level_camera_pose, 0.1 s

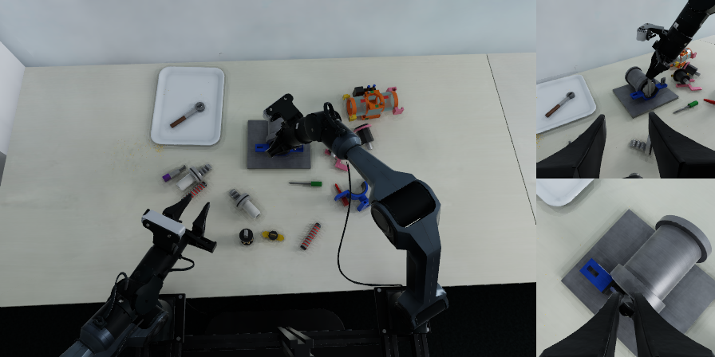R 46 891 437, -35 88 32, 74 5 67, 12. L -144 780 221, 42 23 88, 90 0 -43, 43. Camera 993, 1 94 34, 100 -1 0
R511723359465588532574505567012 L464695305542523588590500457043

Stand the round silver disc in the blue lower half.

R512723359465588532574505567028 L464695305542522588590500457042
